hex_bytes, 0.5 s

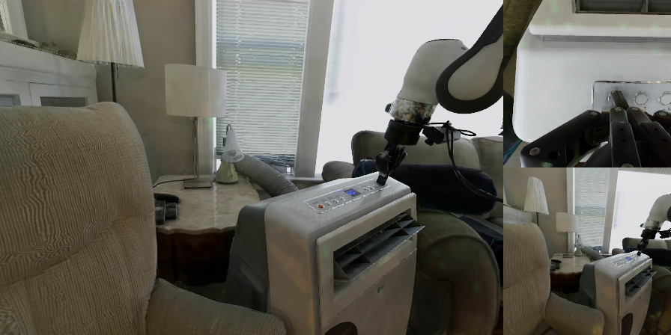R 365 196 640, -12 98 16, -79 1 -61, 0. Camera 459, 1 26 97, 100 -4 0

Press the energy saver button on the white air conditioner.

8048004C77F67EC80281A
